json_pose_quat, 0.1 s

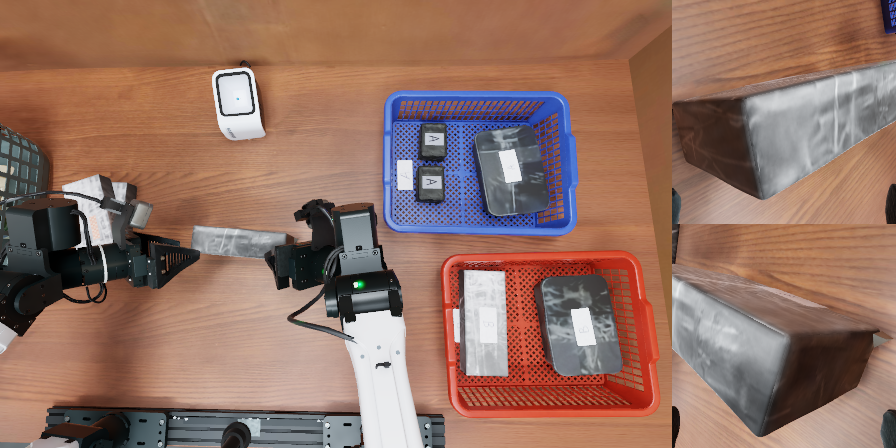R 330 -94 111, 19 69 -70, 20 -72 -66, 83. L 335 96 124, 21 -69 -69, -23 -72 65, 86. Camera 305 -196 699, 13 4 -99, 1 -100 -4
{"right": {"position": [0.330, -0.094, 0.111], "rotation": [0.369, -0.919, -0.058, -0.124], "gripper": 0.083}, "left": {"position": [0.335, 0.096, 0.124], "rotation": [0.365, 0.917, -0.071, 0.142], "gripper": 0.086}}

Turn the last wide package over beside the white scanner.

{"right": {"position": [0.361, -0.096, 0.124], "rotation": [0.381, -0.924, 0.007, 0.014], "gripper": 0.082}, "left": {"position": [0.360, 0.097, 0.125], "rotation": [0.382, 0.924, 0.009, -0.019]}}
